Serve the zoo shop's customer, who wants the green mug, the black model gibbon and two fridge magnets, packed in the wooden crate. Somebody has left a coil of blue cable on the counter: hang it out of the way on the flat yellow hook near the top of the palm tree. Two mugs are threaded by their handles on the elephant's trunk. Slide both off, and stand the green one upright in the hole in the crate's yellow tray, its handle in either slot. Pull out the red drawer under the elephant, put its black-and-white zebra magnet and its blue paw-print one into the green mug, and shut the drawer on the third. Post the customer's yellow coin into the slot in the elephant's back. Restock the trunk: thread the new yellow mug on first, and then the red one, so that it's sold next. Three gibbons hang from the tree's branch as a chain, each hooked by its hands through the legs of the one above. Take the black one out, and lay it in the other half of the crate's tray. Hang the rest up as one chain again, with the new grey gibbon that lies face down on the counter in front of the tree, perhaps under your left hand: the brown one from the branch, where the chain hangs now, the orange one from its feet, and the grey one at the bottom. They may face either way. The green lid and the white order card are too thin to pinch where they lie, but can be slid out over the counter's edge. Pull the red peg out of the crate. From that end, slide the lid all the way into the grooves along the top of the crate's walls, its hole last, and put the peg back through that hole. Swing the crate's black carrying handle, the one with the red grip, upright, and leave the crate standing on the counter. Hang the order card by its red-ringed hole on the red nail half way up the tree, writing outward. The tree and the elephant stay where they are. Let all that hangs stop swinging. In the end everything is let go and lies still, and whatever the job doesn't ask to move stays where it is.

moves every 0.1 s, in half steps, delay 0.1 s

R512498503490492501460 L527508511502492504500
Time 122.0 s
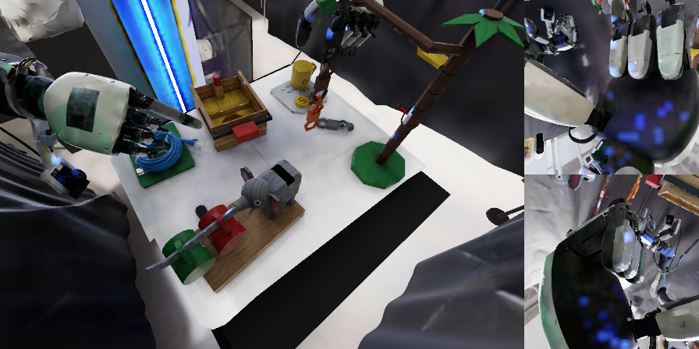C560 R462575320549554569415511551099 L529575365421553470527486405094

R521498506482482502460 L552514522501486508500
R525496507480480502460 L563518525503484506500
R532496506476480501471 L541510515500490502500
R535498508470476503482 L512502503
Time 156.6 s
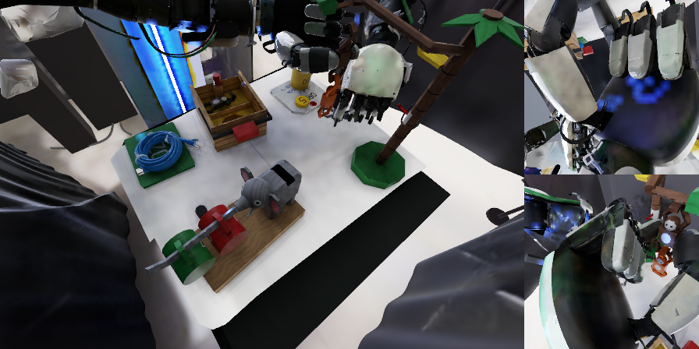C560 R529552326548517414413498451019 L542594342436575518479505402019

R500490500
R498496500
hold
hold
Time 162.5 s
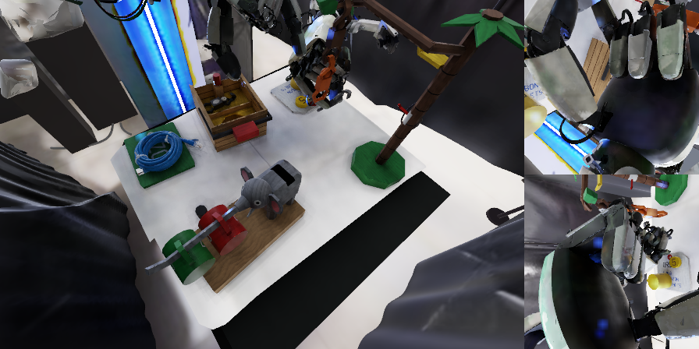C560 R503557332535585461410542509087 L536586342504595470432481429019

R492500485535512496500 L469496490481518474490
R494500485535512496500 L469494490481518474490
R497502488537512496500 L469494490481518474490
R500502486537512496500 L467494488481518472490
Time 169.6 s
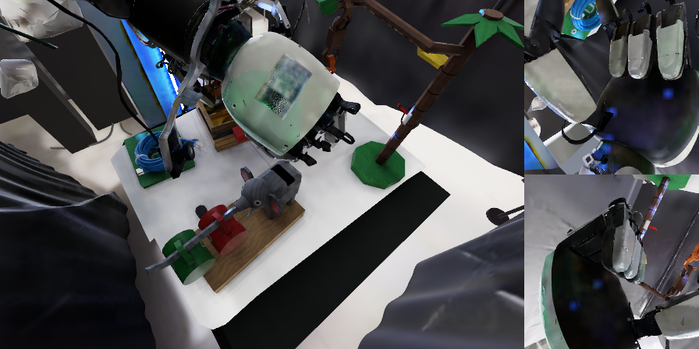C560 R514562307545570555430489571087 L481574334485599504442495419038

L425524489510484517500
L431524490508488515500
L433532490508484517500
L439534489506482515500
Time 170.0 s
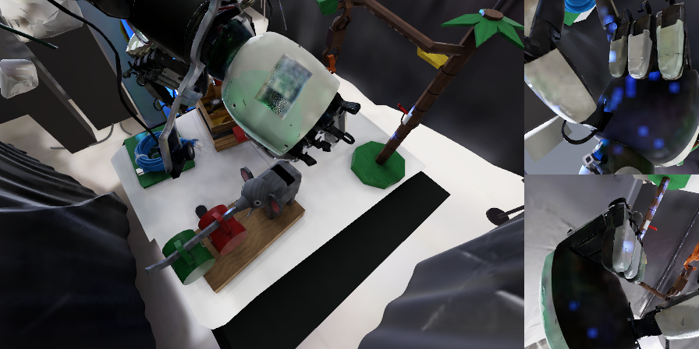C560 R514562307545570555430489571087 L468578332472596508452493413038

L447532490505486513500
L462518496503494508500
L472516495504494504500
L476518495503490506500
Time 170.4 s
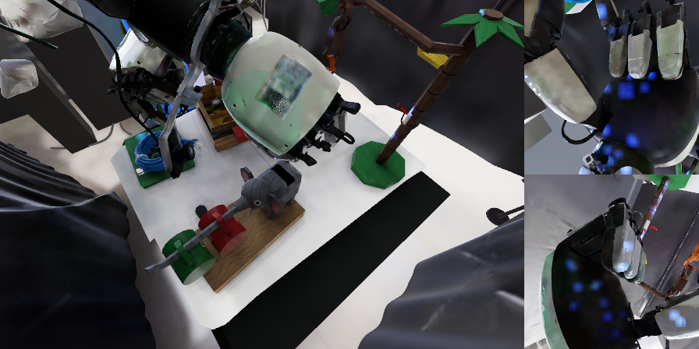C560 R514562307545570555430489571087 L459583331464593508460493409038

L478520495503490506500
L480518498502494504500
L484514496502494504500
L486512496502494504500
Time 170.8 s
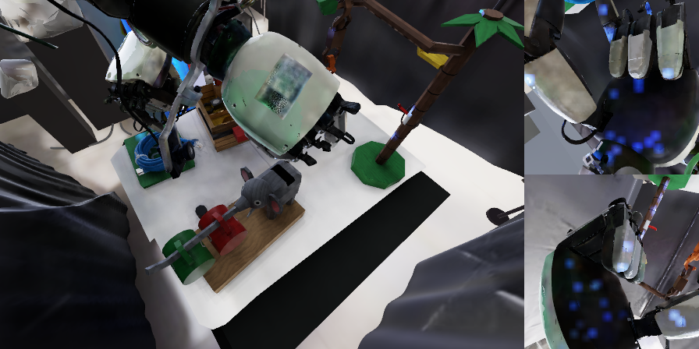C560 R514562307545570555430489571087 L456586330460591508466493406038

L488510499500496504500
L488510499500496504500
L488512499502496502500
L492508497
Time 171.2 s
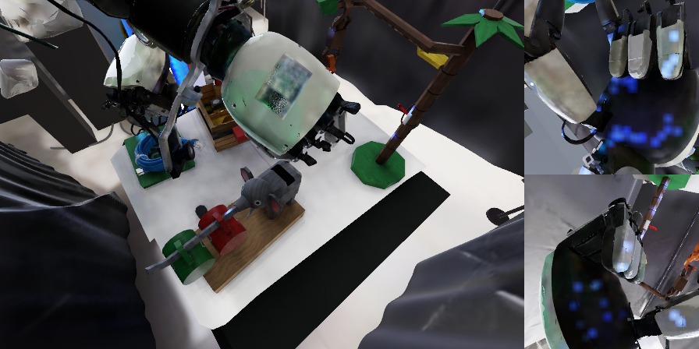C560 R514562307545570555430489571087 L453588330457590507469493405038

L494502497
hold
hold
hold
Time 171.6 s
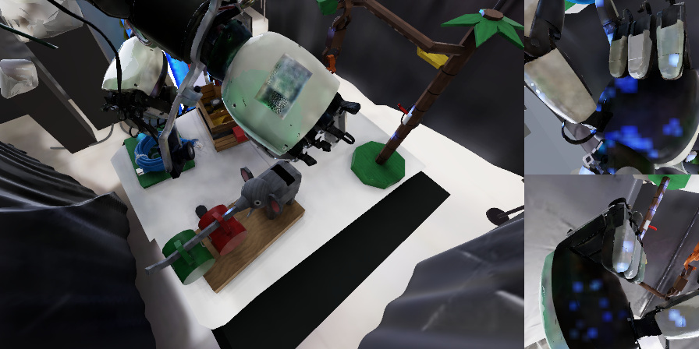C560 R514562307545570555430489571087 L453589330457590508469493405038

hold
L500514500496502498500
L498526500494504497500
L498532504494506495500
L498528502494506495500
L496514502
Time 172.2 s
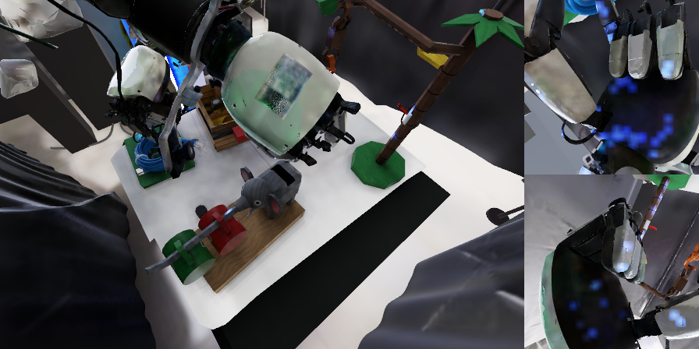C560 R514562307545570555430489571087 L453593330458591505468491406038

L498512500
L498512500
L500516500
L500518502
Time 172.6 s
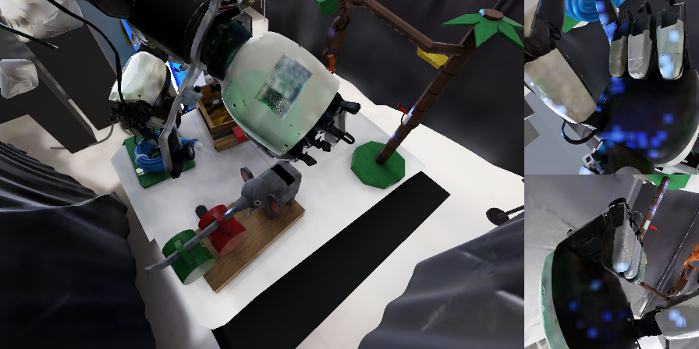C560 R514562307545570555430489571087 L452596330459591505467490406038

L498518502
L498512502
L498506502
hold
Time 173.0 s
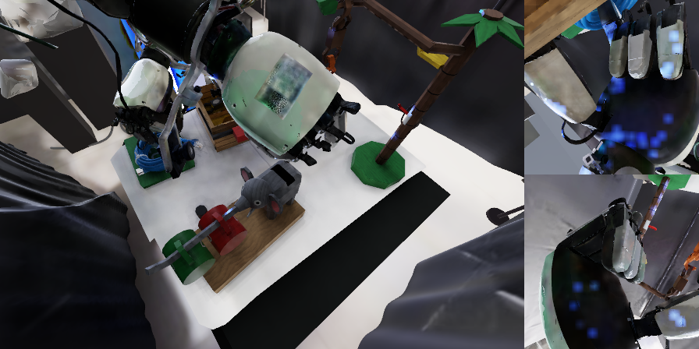C560 R514562307545570555430489571087 L452598330459591505467490406038

L500500500500502500464
L500500500500502500464
L500500500500500500477
L500500500500500500481
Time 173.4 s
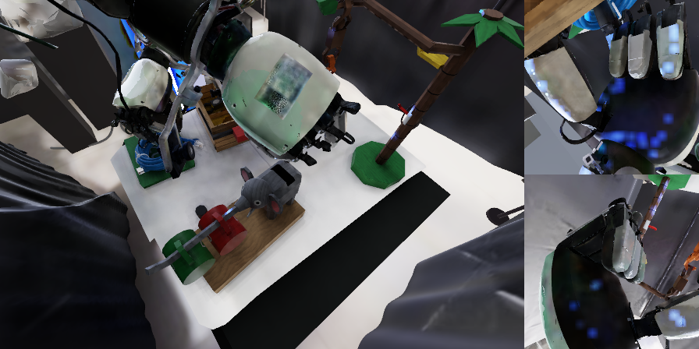C560 R514562307545570555430489571087 L452598330459591505466490407023

L500500500500500500481
L500500500500500500481
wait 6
L502458500500502500490
L504416500500504500490
L520388502496516502490
L530380505494530503490
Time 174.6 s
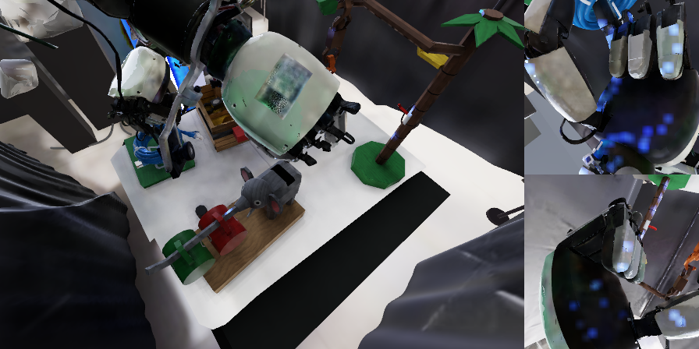C560 R514562307545570555430489571087 L453590330460591507463491407023

L553390514493532505490
L566394518491528509490
L582400522485520508490
L586404524482516512490
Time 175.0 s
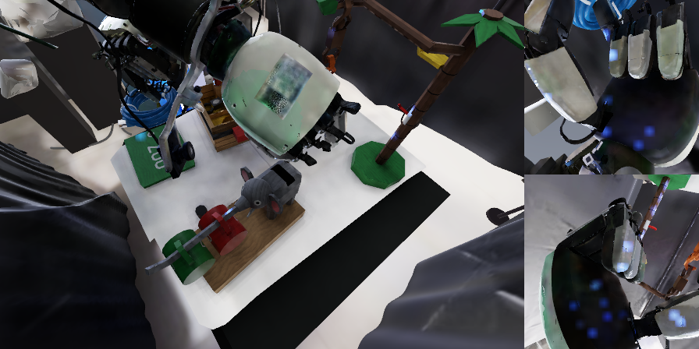C560 R514562307545570555430489571087 L461570333459591511444485418023

L592412527479510512490
L598416527476504513490
L597422531476496519490
L599424534475492521490
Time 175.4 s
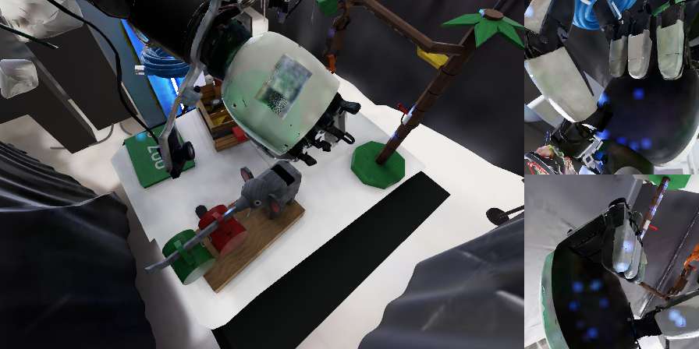C560 R514562307545570555430489571087 L479552338452588500440467427023

L593440529478490514490
L586454524479488508490
L578464521481488506490
L549476516489492507490
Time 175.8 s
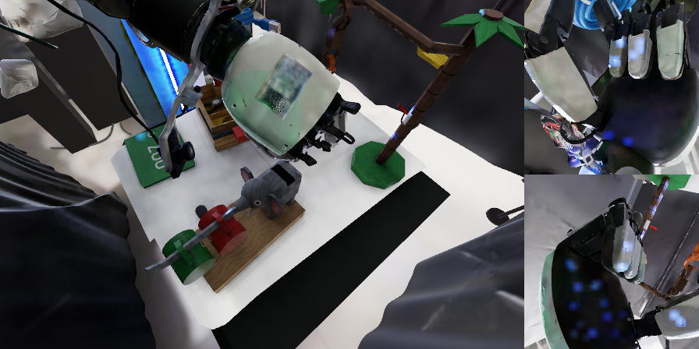C560 R514562307545570555430489571087 L493543343446583485446453430023

L553478514487490505490
L561474515484488502490
L570468520481486504490
L551478514488488503490
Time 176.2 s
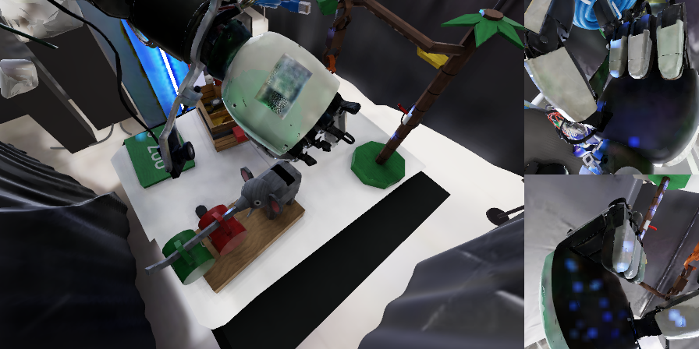C560 R514562307545570555430489571087 L502539345446581476451447431023

L553482514488488501490
L561482513486486498490
L573478516484484498490
L553484510490488499490
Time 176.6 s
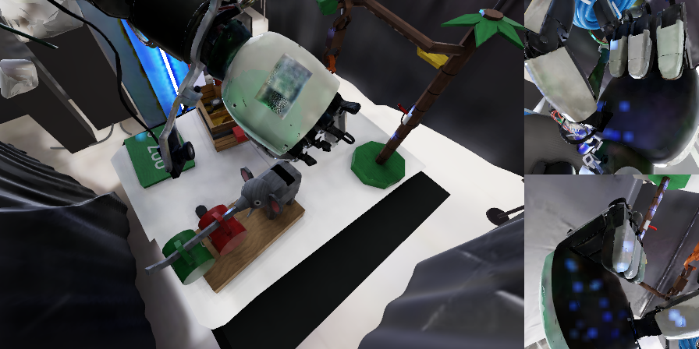C560 R514562307545570555430489571087 L514536348450578462457440433023

L553488510490486497490
L562490507487484492490
L573492510487482492490
L552494506493486495490
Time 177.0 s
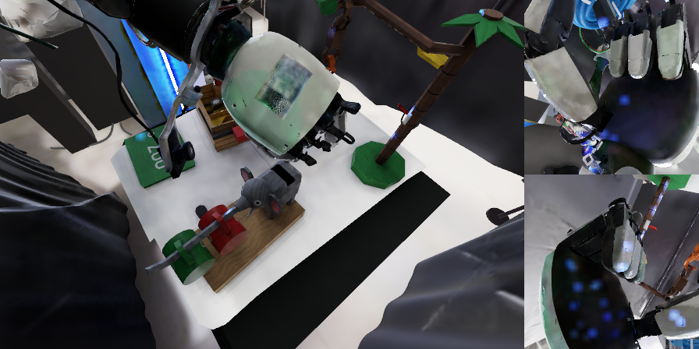C560 R514562307545570555430489571087 L526535349458577452461437433023

L552500502493486495490
L561506497491482491490
L565514497493480489490
L566526487493478489490
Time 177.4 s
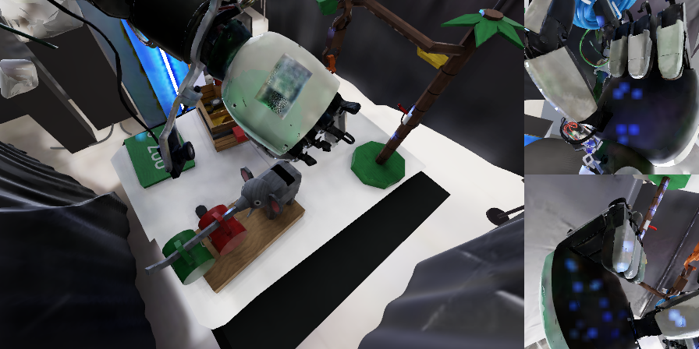C560 R514562307545570555430489571087 L536536349468578446464437431023

L557534480493480491490
L545538477494482495490
L522524484496492498490
L512522483496494500490
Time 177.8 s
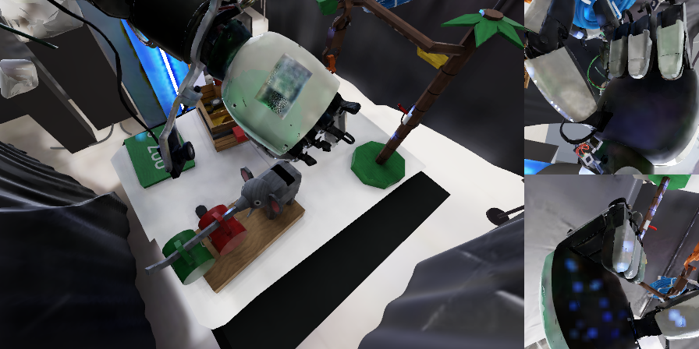C560 R514562307545570555430489571087 L547542346481578440470437428023

L510522481496492500490
L510524479496492502490
L506522483498496500490
L506516487496496500490
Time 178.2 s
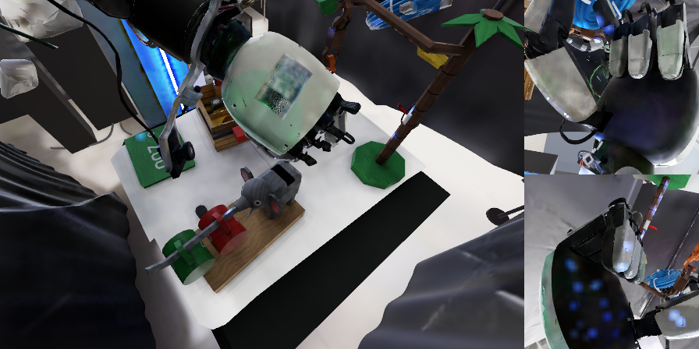C560 R514562307545570555430489571087 L549547343485577438472437428023

L505512489
L505510489496496500490
L505508491
L505508491498496500490
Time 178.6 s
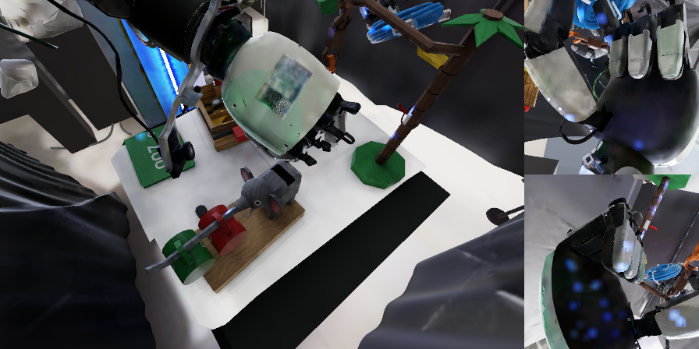C560 R514562307545570555430489571087 L550550341487577437474436427023

L505508491
L503502494
hold
hold
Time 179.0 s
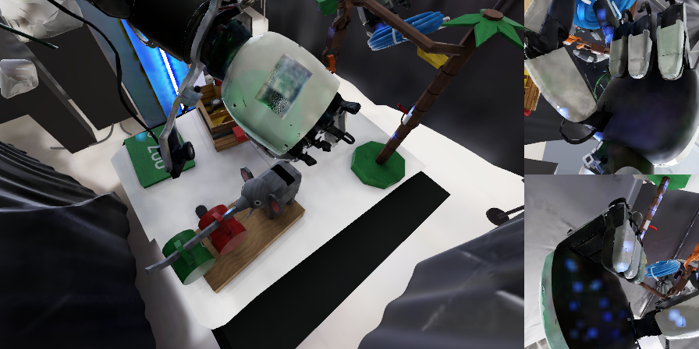C560 R514562307545570555430489571087 L551552340488577437475436427023

L500496498
L500496498
L500496498
L500496500
hold
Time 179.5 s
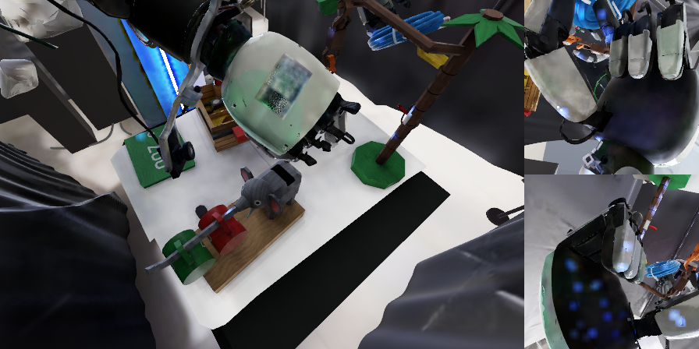C560 R514562307545570555430489571087 L551551340488577437475436427023

hold
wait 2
L506498481498498500490
L512498467
L510498467496500500490
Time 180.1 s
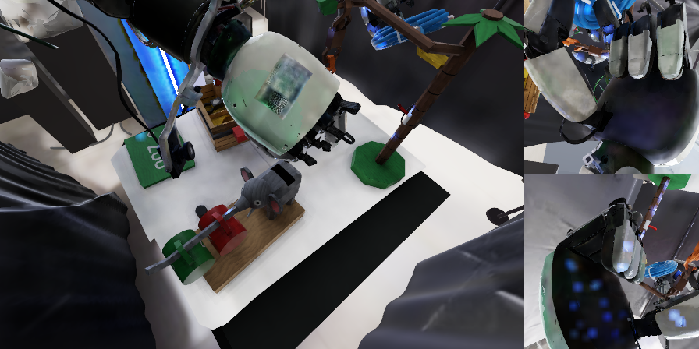C560 R514562307545570555430489571087 L552550337489576435475435428023

L509502473
L509504475
L508504479498498498490
L506504483
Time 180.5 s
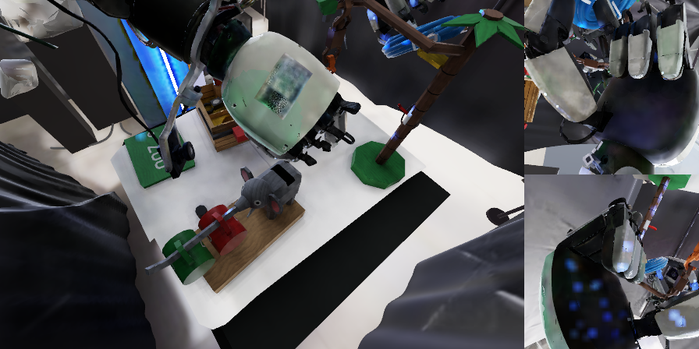C560 R514562307545570555430489571087 L554550333490575434475434429023

L501510490
L502514496
L502516500
L504516500
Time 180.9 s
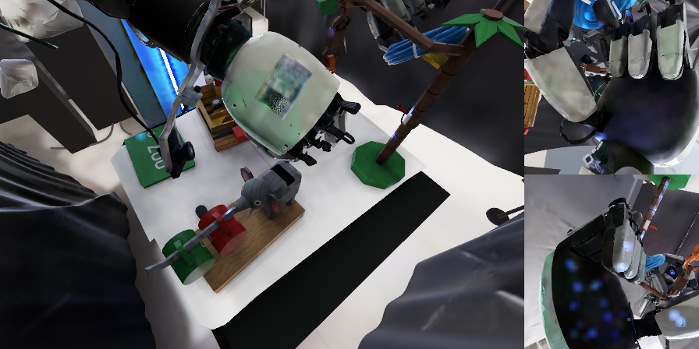C560 R514562307545570555430489571087 L554552331490574434475434430023

L502512500
L502506500
L500502500500500500518
L500500502500500500518
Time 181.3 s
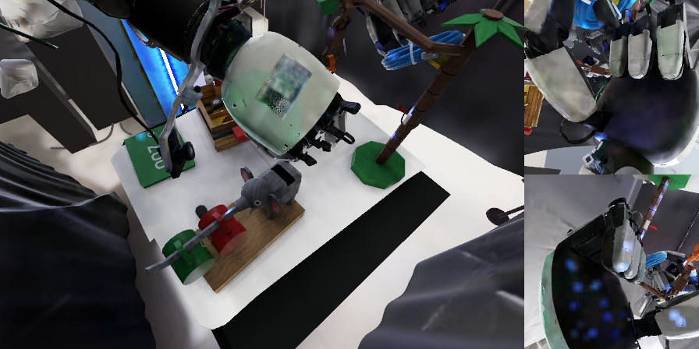C560 R514562307545570555430489571087 L555554332490574434475434429023

L502500502500500500515
L500504502502500500509
L500504500502500500506
L500502500502500500505
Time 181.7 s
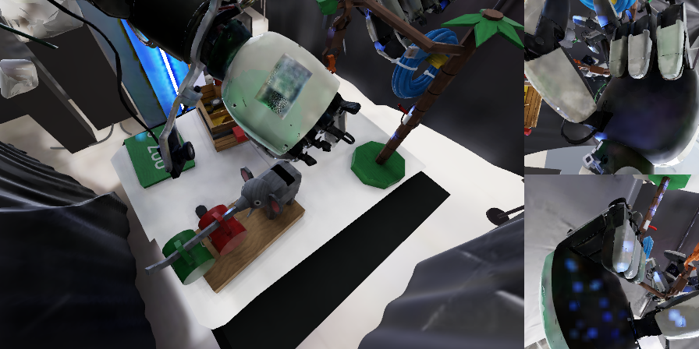C560 R514562307545570555430489571087 L555553332490574433475433430031

hold
hold
hold
hold
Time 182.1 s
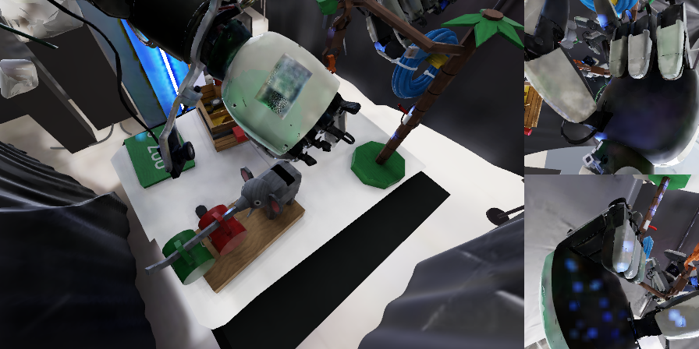C560 R514562307545570555430489571087 L555554332490574434475434429031

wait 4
R471500489490492503460 L494496513
R444502479479484506460 L487492527
R442500475483486504460 L487490529
R437504469481486504460 L480490538
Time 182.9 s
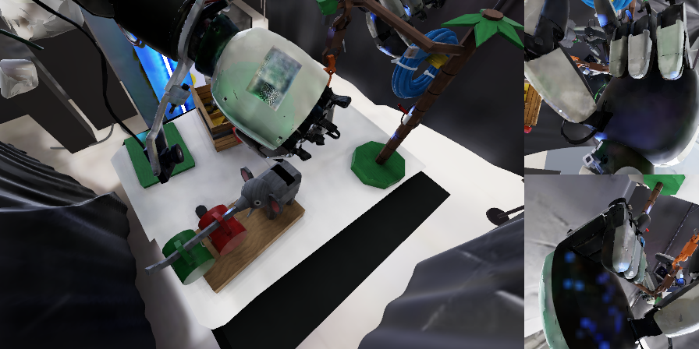C560 R509563305539576552425494566057 L554552334491574434475434429031

R431508470475482505466 L474488549
R452506482483488504479 L482490538
R456504483486490502492 L479488544
R454506481477484503500 L473488557
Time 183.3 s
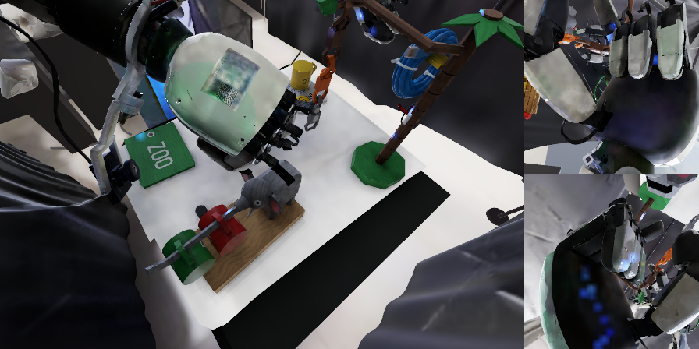C560 R499564300531585543419500558017 L550551342491574434475434429031

R463504488484486502500 L476490548
R460504481482488502500 L487494523
R456506481473482503500 L499498506
R454508481470480503500
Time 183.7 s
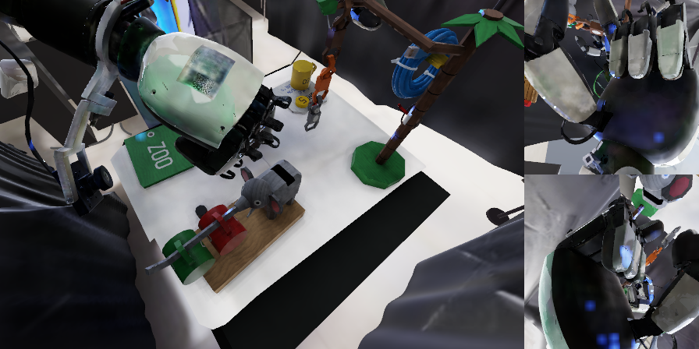C560 R491565297523593529411508545017 L547549348490574434475434429031

R454510481470482503500
R456510479468480502500
R458510479466480502500
R462512480466482502500
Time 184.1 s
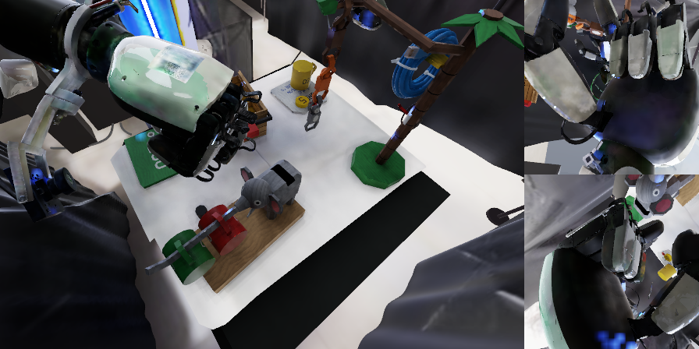C560 R483566293519598511406515529017 L547549348490574434475434429031

R464512482466482502500
R467514488470486501500
R469514488470486501500
R473516491471484503500
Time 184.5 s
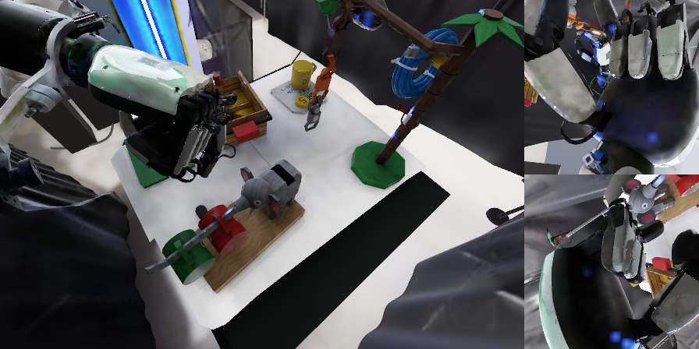C560 R478568289517598489403518514017 L547549348490574434475434429031

R473516487467482504500
R476514483465482504500
R476516483465484504500
R478518483465484504500
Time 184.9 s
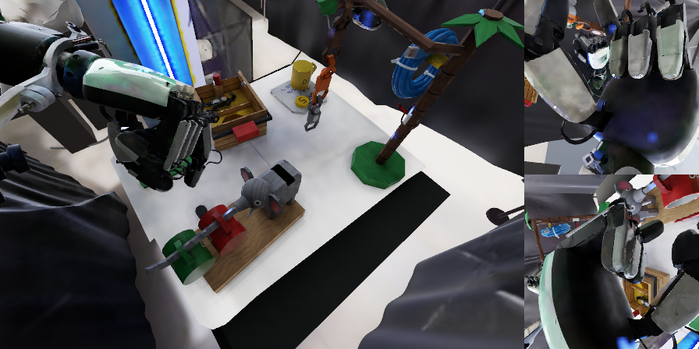C560 R474571286517593468402517497017 L547549348490574434475434429031

R480520486467484504500
R482520486468482502500
R482520486468482502500
R484522484467482504500
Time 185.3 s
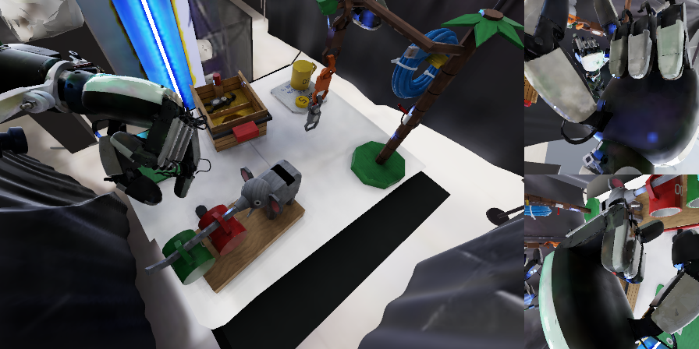C560 R470574283521583448403513481017 L547549348490574434475434429031

R486522484467482504500
R486522484466482502500
R485522486468482500500
R487524486468480500500
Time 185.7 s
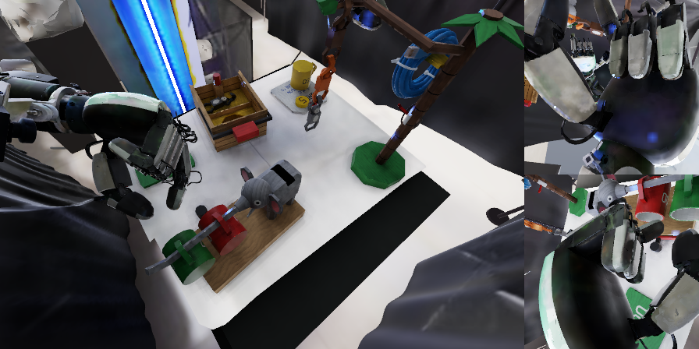C560 R468576279527568432406504467017 L547549348490574434475434429031

R490524485466480500500
R492526485466480498500
R491526487468482498500
R495520493482490500500
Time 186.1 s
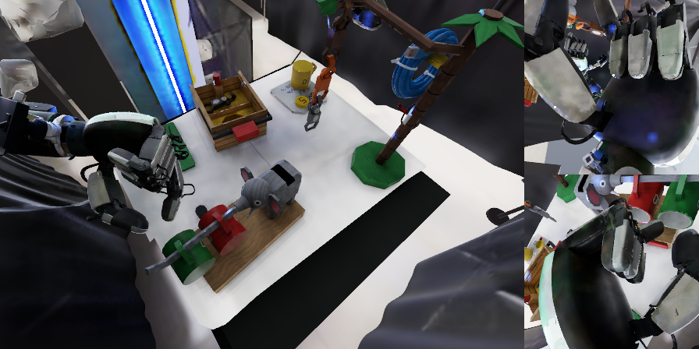C560 R466580276539546420412494454017 L547549348490574434475434429031

R495518493484490498500
R497514492478488495500
R493518489478488497500
R495520491480490498500
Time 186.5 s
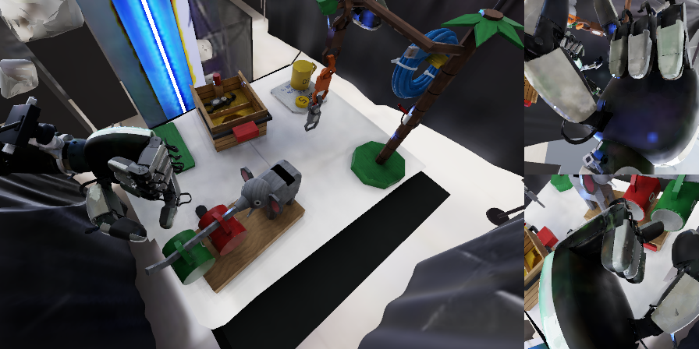C560 R465582274545535418415489449017 L547549348490574434475434429031

R497516492478490495500
R495516491478490495500
R496514496486492496500
R498510498
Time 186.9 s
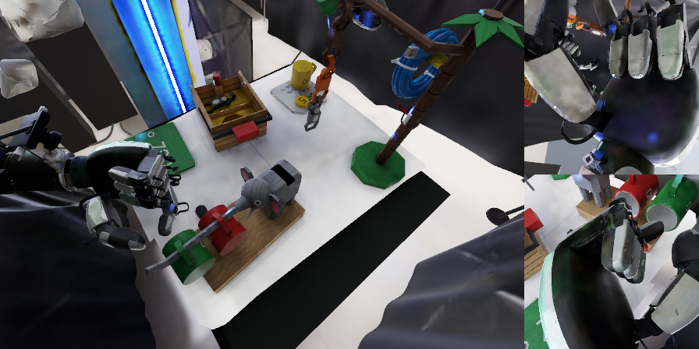C560 R464584272551523417418484446017 L547549348490574434475434429031

R500504500
hold
hold
hold
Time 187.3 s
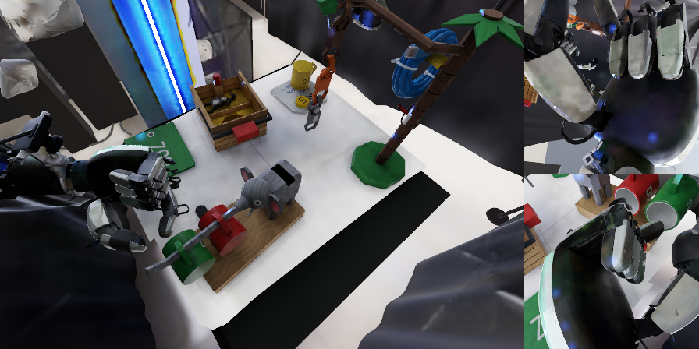C560 R464585272552521417418484445017 L547549348490574434475434429031

R509502491
R516500484
R520498480500502500500
R514498485
R511500489
